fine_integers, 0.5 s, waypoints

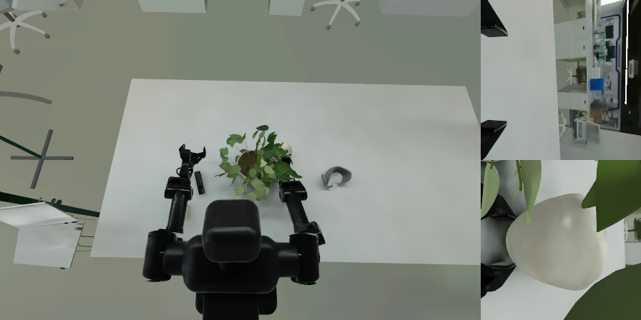R 521 -273 15, 76 -2 -65, -4 -100 -1, 62. L 571 231 180, 95 -13 -27, -14 -99 -1, 107. Camera 41 -24 1403, 34 0 -94, 1 -100 0
52141,-27339,1489,28508,-611,13079,6154,57107,23134,17999,24364,-1803,18443,10740

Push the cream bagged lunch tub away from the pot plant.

57770,-28060,1889,28605,412,13308,6023,57107,23134,17999,24364,-1803,18443,10678
